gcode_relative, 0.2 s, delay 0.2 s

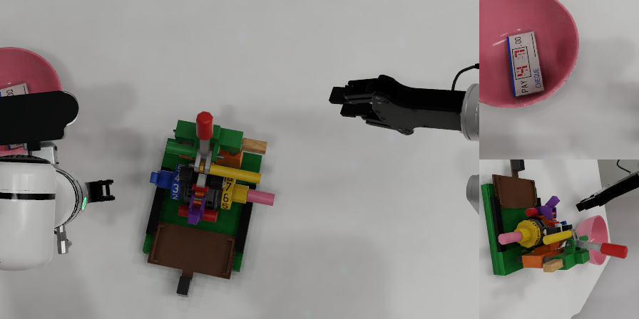R 408 -134 233, 35 77 -53, 22 48 85, 25. L 374 179 90, 29 1 -96, 2 -100 -1, 20. Camera 102 9 1035, 30 -3 -95, -9 -100 0

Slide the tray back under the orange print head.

T1 G91 G1 X0.0 Y0.0 Z0.0 A0.0 B0.0 C0.0 S24.2
T2 G91 G1 X-11.9 Y-9.4 Z-1.5 A0.0 B0.4 C-1.7 S20.0
